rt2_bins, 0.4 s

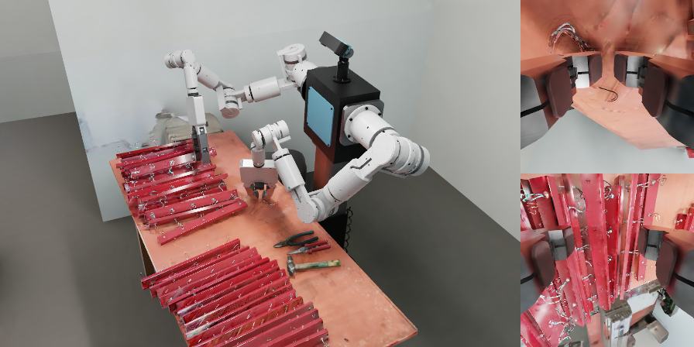R 514 -255 176, 3 43 -90, -2 90 43, 101. L 292 -107 16, -17 -37 -91, 91 -42 0, 26. Camera 871 1474 1298, -28 -78 -56, -94 34 0

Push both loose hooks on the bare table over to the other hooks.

0 128 128 128 128 128 128 0 127 125 128 128 128 128 190
